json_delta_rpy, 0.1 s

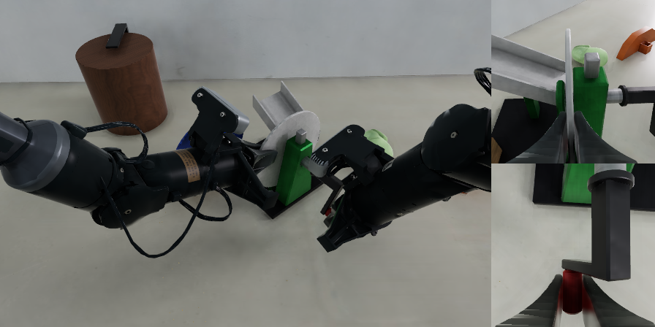R 282 -136 54, 30 30 -91, 68 -73 -2, 13. L 350 -36 114, 59 -72 -37, -77 -64 1, 4. Camera 8 -15 451, 69 2 -72, 1 -100 -1

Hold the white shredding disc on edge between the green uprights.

{"right": {"rotation": {"roll": 0.1, "pitch": -0.2, "yaw": -0.1}, "grip": 0.00}, "left": {"grip": 0.00}}
